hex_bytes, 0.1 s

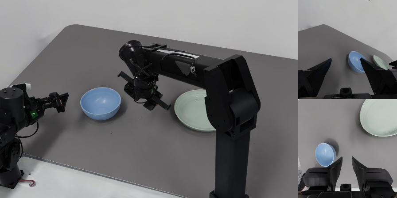R -20 676 734, -8 91 41, 79 31 -53, 28. L -290 691 770, 40 26 88, 86 -44 -26, 84. Camera 803, 0 67 74, 100 0 0

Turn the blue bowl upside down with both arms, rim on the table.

7BD7268647CD735852AAC800800800800800800000
